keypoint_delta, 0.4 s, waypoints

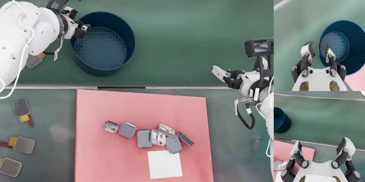R 435 730 366, -19 58 79, 97 1 23, 120. L 36 822 486, 48 70 53, 81 -12 -57, 34. Camera 874, 22 92 34, 97 -23 0

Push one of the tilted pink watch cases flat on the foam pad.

L500481499503500497495501502
